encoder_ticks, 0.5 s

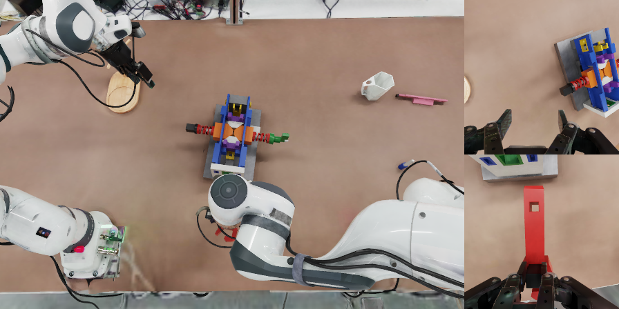R joints -30 -21 115 -123 27 129 81, 5 33 182, -6 2 -100, -19 -98 0, 21. L joints -23 -7 5 -130 -24 120 24, 444 308 271, -12 -33 -94, -46 -81 35, 67. Camera -86 22 1039, 34 0 -94, -1 -100 0
1712,1813,3353,650,2356,3519,2966,21,1785,1970,2109,573,1778,3415,2326,67

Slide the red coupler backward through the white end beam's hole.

1584,1692,3435,701,2429,3550,2853,0,1785,1970,2109,573,1778,3415,2326,67
